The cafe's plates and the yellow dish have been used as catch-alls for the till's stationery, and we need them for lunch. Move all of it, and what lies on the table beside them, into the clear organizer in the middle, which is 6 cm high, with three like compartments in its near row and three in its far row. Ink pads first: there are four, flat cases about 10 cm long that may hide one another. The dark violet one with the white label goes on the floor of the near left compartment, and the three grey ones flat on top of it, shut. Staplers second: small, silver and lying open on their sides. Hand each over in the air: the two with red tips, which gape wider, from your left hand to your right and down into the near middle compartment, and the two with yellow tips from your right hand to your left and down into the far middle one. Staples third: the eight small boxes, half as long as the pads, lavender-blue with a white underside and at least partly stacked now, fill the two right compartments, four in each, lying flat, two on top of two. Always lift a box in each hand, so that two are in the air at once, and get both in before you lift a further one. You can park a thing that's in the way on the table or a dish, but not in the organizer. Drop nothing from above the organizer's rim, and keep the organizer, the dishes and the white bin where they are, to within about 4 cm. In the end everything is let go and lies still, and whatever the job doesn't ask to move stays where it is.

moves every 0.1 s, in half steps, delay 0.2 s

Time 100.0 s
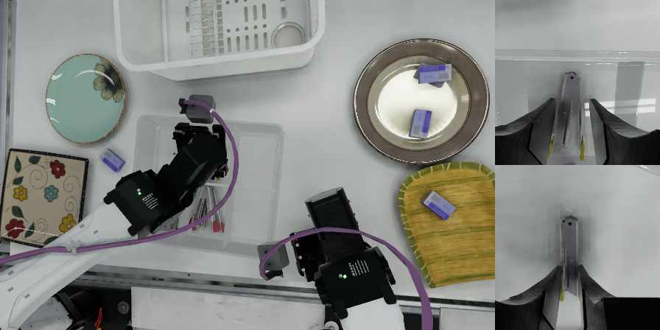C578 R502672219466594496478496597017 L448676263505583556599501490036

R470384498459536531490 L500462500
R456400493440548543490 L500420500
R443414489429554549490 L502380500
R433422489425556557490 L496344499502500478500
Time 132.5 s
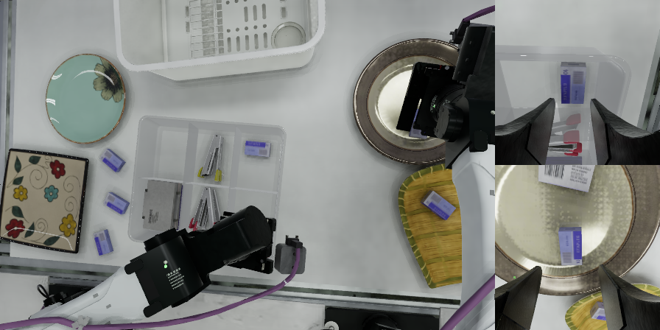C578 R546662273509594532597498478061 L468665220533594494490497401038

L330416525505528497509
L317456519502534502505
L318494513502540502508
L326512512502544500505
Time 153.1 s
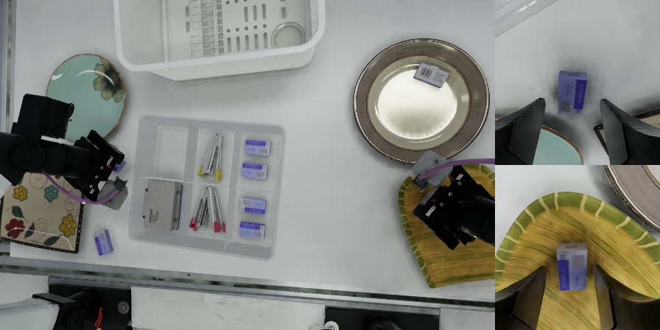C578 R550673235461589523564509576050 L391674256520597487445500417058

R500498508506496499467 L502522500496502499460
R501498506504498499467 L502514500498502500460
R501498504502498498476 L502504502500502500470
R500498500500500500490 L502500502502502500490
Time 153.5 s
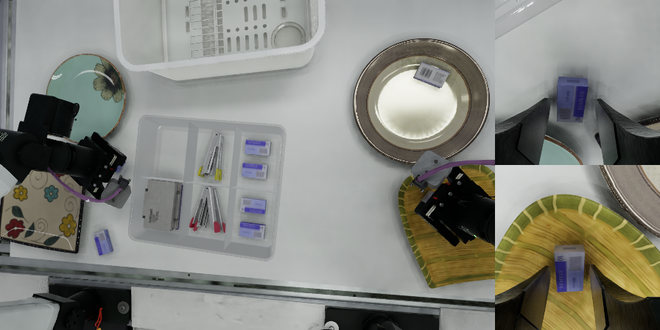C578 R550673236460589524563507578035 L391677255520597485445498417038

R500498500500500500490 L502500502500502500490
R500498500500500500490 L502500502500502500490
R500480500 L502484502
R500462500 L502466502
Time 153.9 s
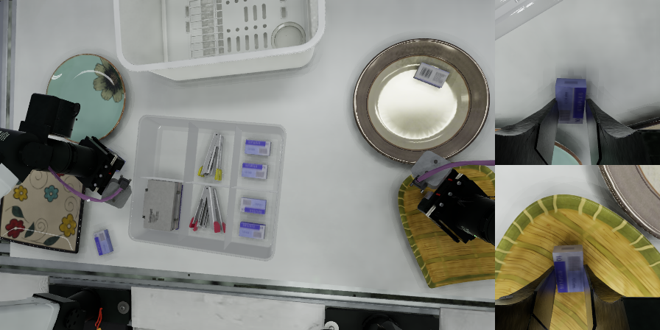C578 R550673236460588524562507578028 L391677255520597485445498417028

R493420505 L504428501
R486380509502498498490 L506390501
R442370523503490496490 L538362483500494500490
R397384526499482496490 L567350458500486500490
R356420524492476498490 L595368431498480500490
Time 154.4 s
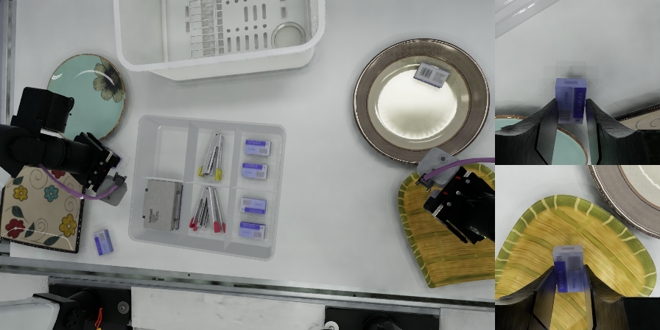C578 R550661239462588527561502579028 L391669258520597486445499417028

R351444521488480498490 L612392418496476499490
R362460528491484494490 L599428424494472499490
R369464535494488491490 L584454435494470501490
R364474546496486487490 L560466455496472499490
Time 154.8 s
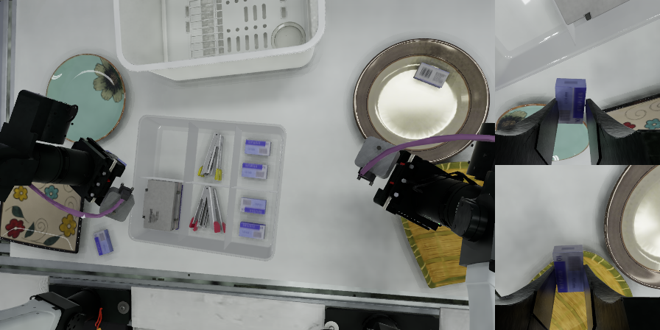C578 R525651244457588518543503590028 L408654250520597487447500415028

R358486555497486485490 L545470468500474498490
R353504562499484485490 L528470483503480496490
R352512568503484484490 L518470493505486495490
R360518570507486485490 L511470498507490495490
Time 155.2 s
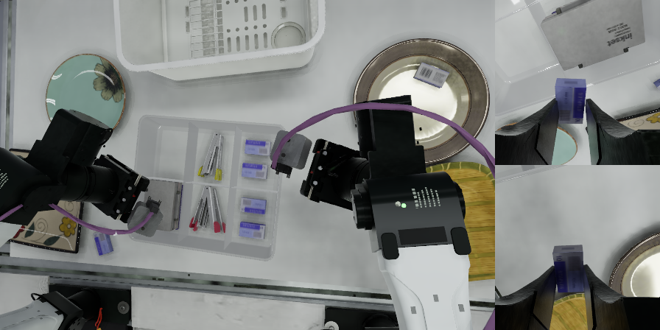C578 R503648248457590509529505596028 L415654245519597485454495411028

R367518571509486487490 L510470500507492493490
R391518564510490490490 L510470500507494493490
R411518556510494490490 L510470500507496493490
R438512545510498492490 L508472500507498493490
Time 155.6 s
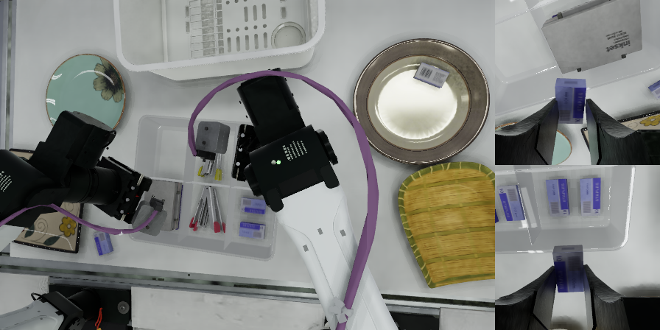C578 R476653256460592501513505599028 L416654244519597485458495410028

R451506539510498492490 L508478500507498495490
R471500531509502494490 L506486501
R487496524507504493490 L504494503
R499496516507506493490
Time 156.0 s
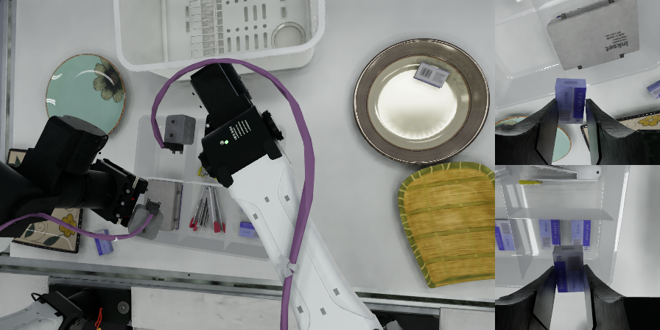C578 R467656260462592500509503600028 L417650243522597489459499409028

R501494516507506495490
R501496515505506495490 L500504500
R499496514505506495490 L498506500
R499496514505504495490 L498506500
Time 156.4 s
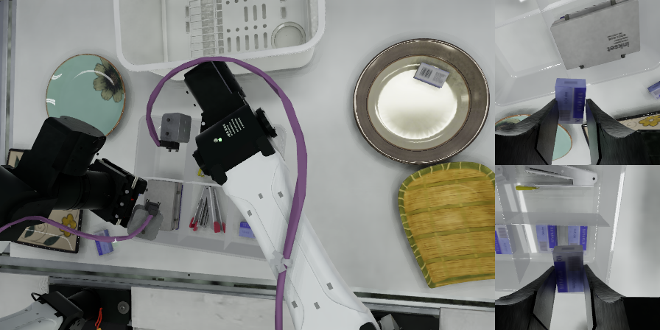C578 R467656261462593501509503600028 L417650244522597490459500409028

R498498510 L498506500
L498504500
L498506500
L498504500
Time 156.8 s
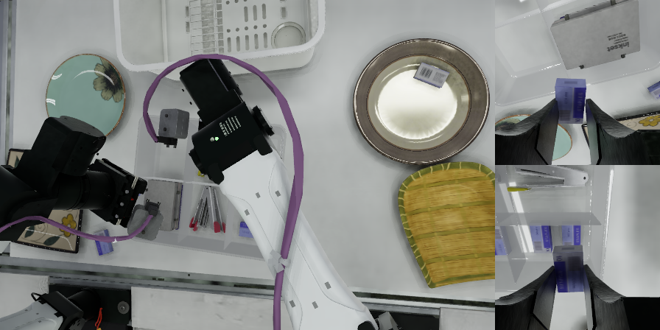C578 R467655263464593504511500599028 L417650244522597490459500409028

L498506500
L498504500
R500510498 L500504500
R502522498 L500504500
R502546498500502500490 L500504500
R503570496
R505584497502502500490
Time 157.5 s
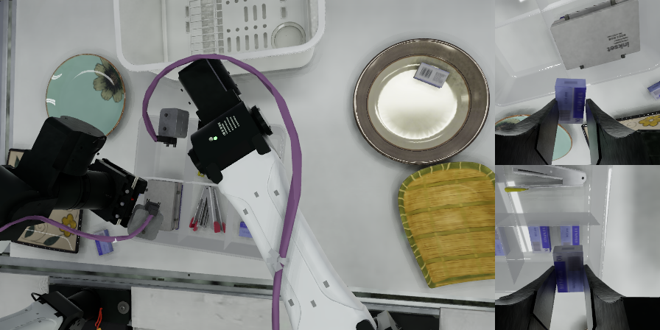C578 R467656263464593504511500599027 L417650244522597489459499409028

R502582502
R498566508505502503490
R498552512507502504490
R498532512505502503490
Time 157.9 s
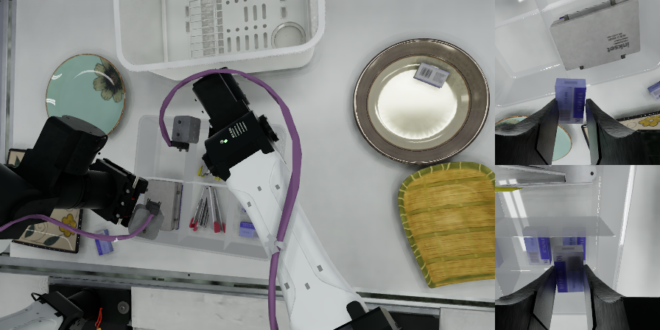C578 R468667261466594503512501599027 L417650244522597489459499409028

R498520508
R501512504
R502510500
R504510499
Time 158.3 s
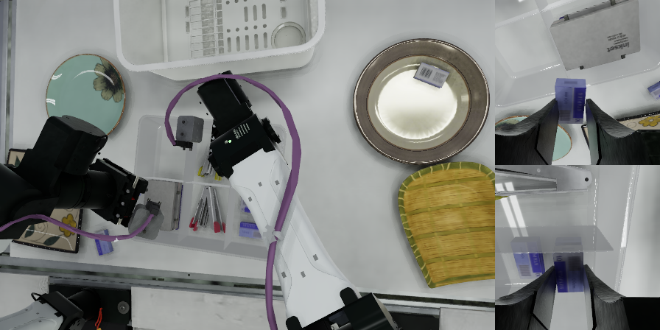C578 R467671263465593505512499599027 L417650244522597489459499409028

R504510499
R505510497500502500514
R505508497500502500511
R504504499500500500509
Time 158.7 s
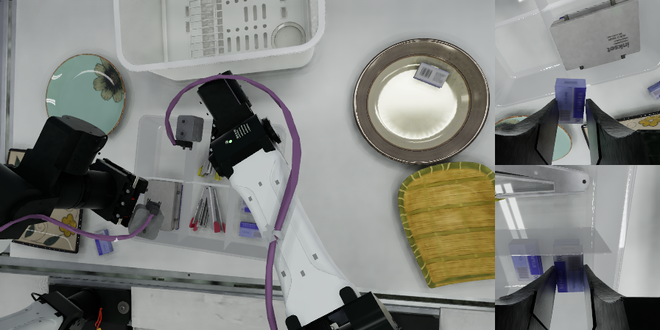C578 R467671263464593506512499599028 L417650244522597489459499409028

hold
R502496502
R500496502
R500478502
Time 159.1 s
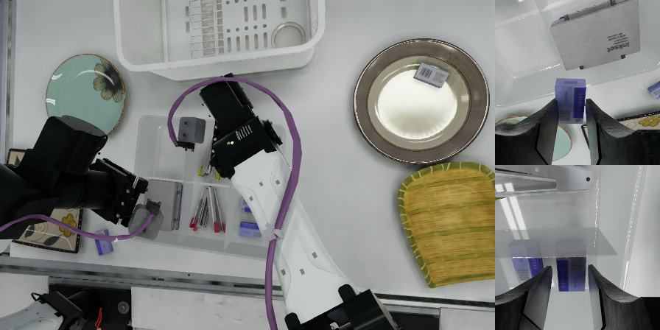C578 R467672262465593505513499599038 L417650244522597489459499409028

R500460502
R502416502
R502376502
R552374504504504501500
R604390498502506500500
R661428491500510498506 L514498493500498500490
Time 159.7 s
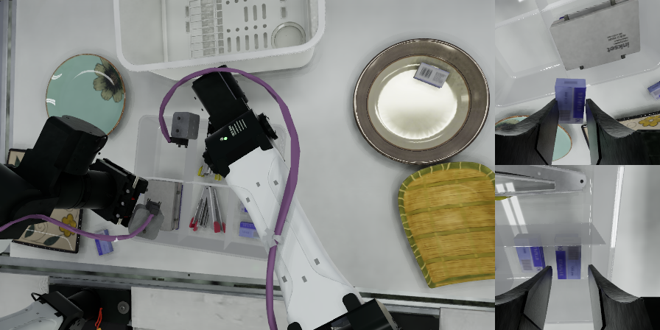C578 R466662264464593507513498599038 L417650244522597489459499409028

R685458492498510498506 L529496485498496500490
R684484488496506499509 L559492471498490500490
R669492491498502502500 L585488462498484500490
R657496511501502504507 L613490447500474500490
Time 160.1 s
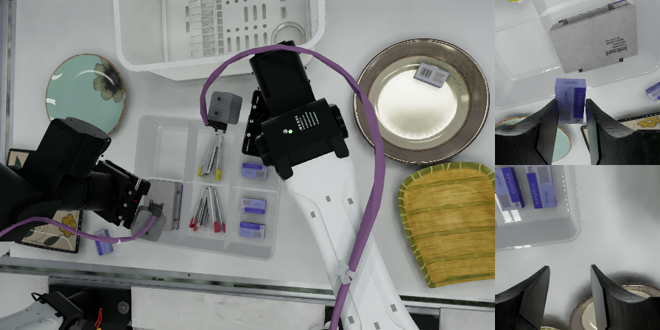C578 R494654267468594512525496597044 L420650242522597488459498409028

R652496526505502505500 L632494443500466500490
R638502552509504504507 L640504440500460500490
R629512577509506504505 L644512443502456500490
R609522595510508502507 L632518451502456498490
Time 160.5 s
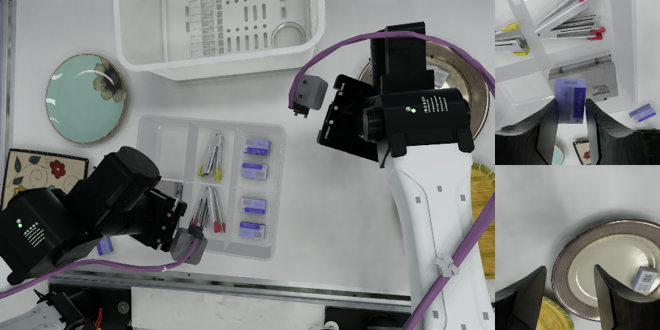C578 R522655271470594517534494594052 L439649231521597488465496406028

R597528599509510504500 L621520457502456498490
R575522586509508504505 L602518467505462497490
R564512578512508502500 L588516477505466497490
R541504559511504504500 L568512487505472495490
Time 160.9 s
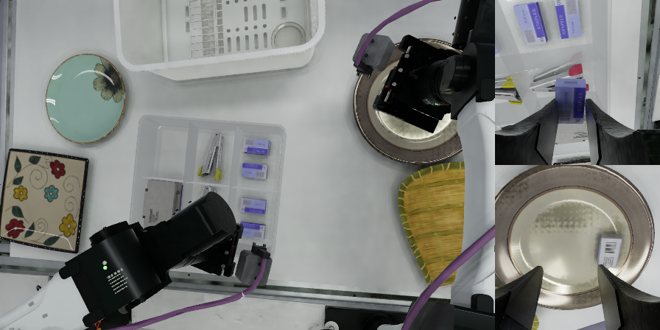C578 R541660286473594523542490590059 L458654222521597490479495402028

R528500544509502504500 L553508492505478495490
R511496527505498503500 L535502501505484495490
R501494516505496505500 L523496507505488495490
R496494509503496505500 L516492509505492495490
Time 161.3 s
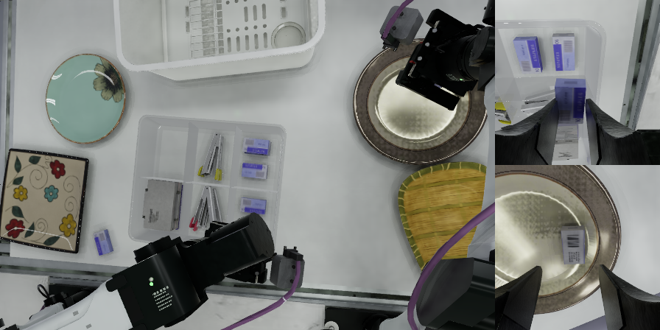C578 R547662292474593527545487588061 L465657219521597492488495401028

R495496507503496505500 L515492509505494495490
R495496507503496505500 L513494509505496495490
R495496505501496504500 L513494509505498495490
R495496505 L511496506505498495490
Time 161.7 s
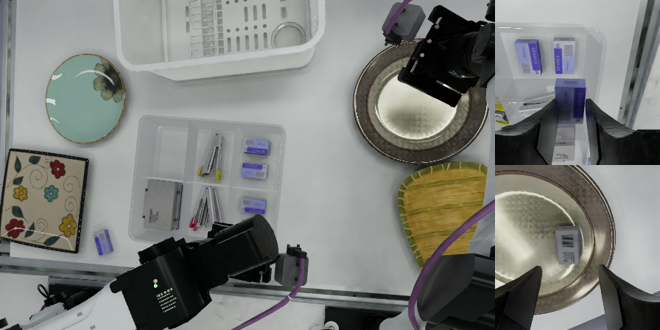C578 R548661293474593527545486588061 L466656219522597493491495401028

R495496503 L509496506
R496500497 L505496503
R497502493 L504496501
R499502496
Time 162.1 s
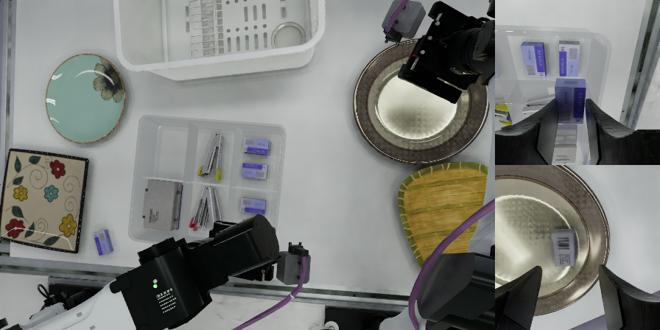C578 R547661295473592529544485589061 L467656220523597495492497400028

R501502496
hold
hold
hold
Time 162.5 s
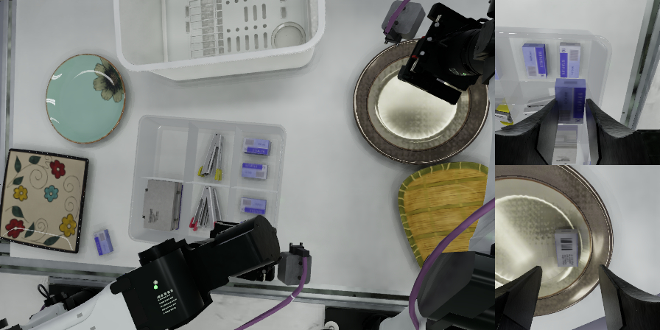C578 R547661294472592527544487589061 L468656220524597496492497400028

hold
L500510500
L502524500
L504548501
L502572500
L498588498497502505490
L500590500497502505490
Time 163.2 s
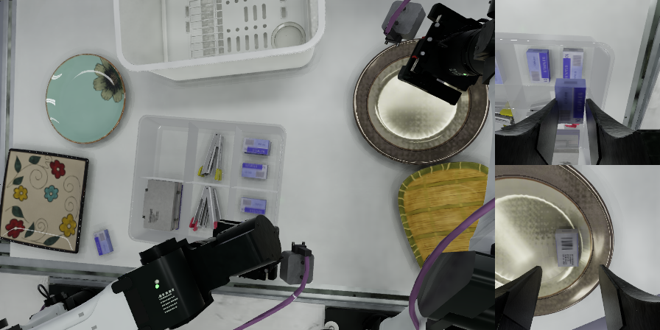C578 R547661294472592527544487589061 L469659220526597497492499400028

L502580500
L498566500
L496546497
L495532497
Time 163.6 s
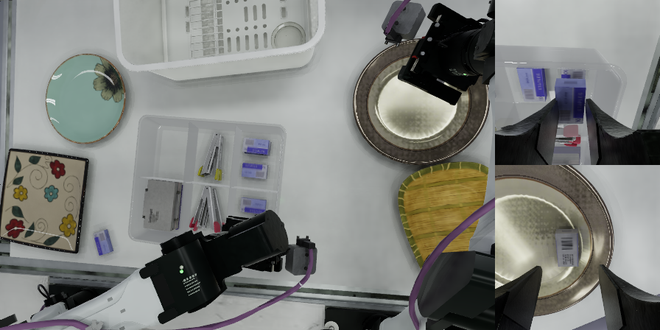C578 R547661294472592527544487589061 L470668221525597496492498400028

L491528496
L487528495497502505490
L485528493496502507490
L483528493496502507490
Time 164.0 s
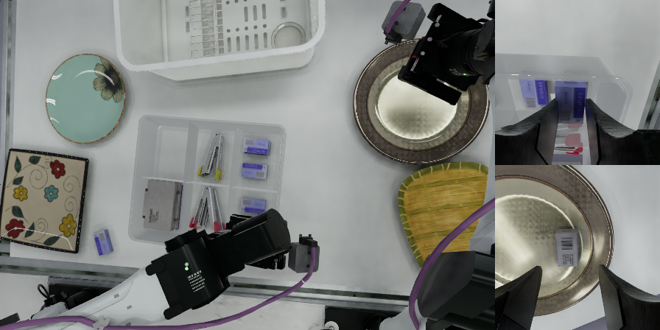C578 R547661294472592527544487589061 L471669221526596497492499400028

L483526493495502507514
L489518496497502505511
L496506499498502502509
hold
